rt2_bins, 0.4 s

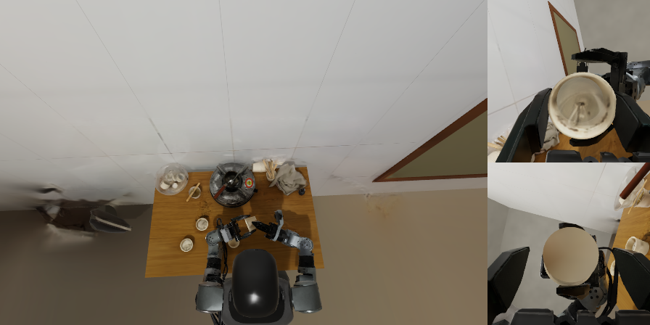R 245 3 203, 37 91 16, 22 8 -97, 81. L 241 11 209, 24 -89 40, -90 -35 -26, 54. Camera 63 34 1166, 42 0 -91, -1 -100 -1

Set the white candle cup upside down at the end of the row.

0 128 131 128 128 127 129 131 127 127 128 127 128 127 172
